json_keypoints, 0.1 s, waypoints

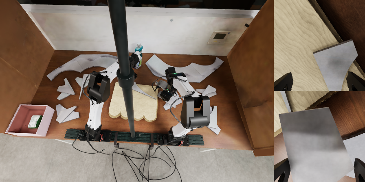R 278 -214 88, 2 -1 -100, 80 -61 2, 72. L 371 58 93, 0 0 -100, 75 -66 0, 65. Camera -147 -30 916, 48 3 -87, 5 -100 -1
{"right": {"points": [276.5, -212.3, 208.2, 241.8, -185.6, 87.3, 315.2, -241.6, 89.1]}, "left": {"points": [370.8, 57.9, 213.3, 402.6, 29.3, 93.4, 339.0, 85.9, 93.3]}}

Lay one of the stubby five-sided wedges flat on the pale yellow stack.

{"right": {"points": [235.7, -145.8, 216.1, 216.4, -129.2, 96.0, 255.5, -163.3, 96.3]}, "left": {"points": [387.2, 153.8, 221.2, 415.1, 119.2, 101.8, 364.3, 188.5, 100.7]}}
